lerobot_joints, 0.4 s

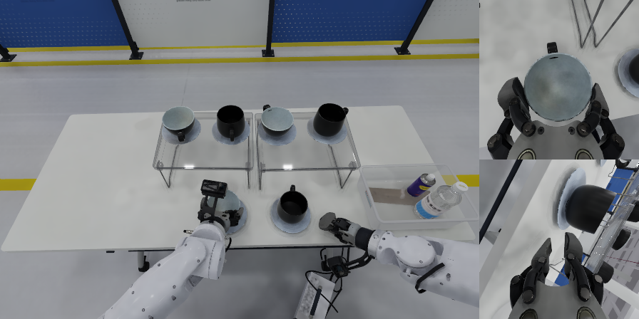R joints -10 -28 -38 -95 -117 16 2, 426 -218 42, 57 59 -58, 31 50 81, 24. L joints 69 -65 -41 -99 62 36 -37, 479 91 65, 78 -15 -61, -19 -98 1, 114. Camera 157 31 780, 57 1 -82, -1 -100 -2
{"right_j1.pos": -10.0, "right_j2.pos": -27.8, "right_j3.pos": -37.9, "right_j4.pos": -94.7, "right_j5.pos": -116.9, "right_j6.pos": 15.6, "right_j7.pos": 2.4, "right_grip.pos": 20, "left_j1.pos": 68.8, "left_j2.pos": -65.4, "left_j3.pos": -41.5, "left_j4.pos": -99.0, "left_j5.pos": 61.9, "left_j6.pos": 36.2, "left_j7.pos": -37.2, "left_grip.pos": 95}

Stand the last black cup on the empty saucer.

{"right_j1.pos": -10.0, "right_j2.pos": -27.8, "right_j3.pos": -37.9, "right_j4.pos": -94.7, "right_j5.pos": -116.9, "right_j6.pos": 15.6, "right_j7.pos": 2.4, "right_grip.pos": 19, "left_j1.pos": 69.0, "left_j2.pos": -66.3, "left_j3.pos": -41.1, "left_j4.pos": -97.4, "left_j5.pos": 61.9, "left_j6.pos": 35.6, "left_j7.pos": -35.8, "left_grip.pos": 61}
